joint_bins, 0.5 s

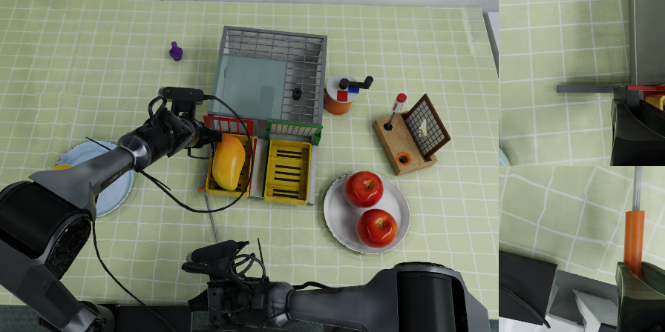R joints 86 103 -64 -16 50 78, 67 40 47, 16 5 -99, 31 -95 1, 15. L joints -30 104 -64 21 29 -40, 392 137 61, 45 -4 -89, -9 -100 0, 12. Camera -6 0 850, 38 2 -92, 4 -100 0

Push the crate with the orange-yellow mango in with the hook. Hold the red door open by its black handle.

133 112 132 148 131 150 0 160 120 139 98 117 182 8
